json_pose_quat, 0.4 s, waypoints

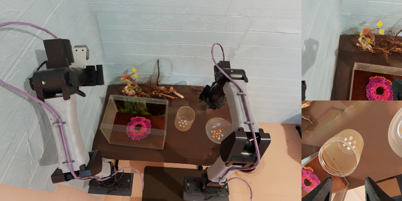R 334 -206 242, 15 16 -98, -54 -81 -21, 35. L 301 286 456, 72 7 -69, 10 -99 1, 90. Camera -101 28 914, 55 3 -84, 6 -100 0
{"right": {"position": [0.334, -0.206, 0.242], "rotation": [0.098, -0.951, 0.288, -0.050], "gripper": 0.035}, "left": {"position": [0.301, 0.286, 0.456], "rotation": [0.017, -0.919, -0.049, -0.391], "gripper": 0.090}}

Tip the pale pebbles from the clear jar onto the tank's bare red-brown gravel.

{"right": {"position": [0.366, -0.143, 0.199], "rotation": [0.160, -0.845, 0.499, 0.108]}, "left": {"position": [0.301, 0.287, 0.457], "rotation": [0.016, -0.918, -0.052, -0.392]}}
